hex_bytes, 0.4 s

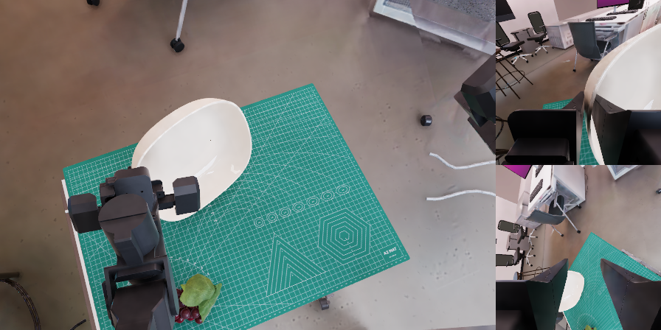R 273 429 263, -28 63 72, 65 68 -34, 39. L -187 613 254, -29 37 88, 96 16 24, 4. Camera 813, 0 92 40, 100 0 0

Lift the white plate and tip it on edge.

80080080080080080082B82978A8A68E795F86EFFF
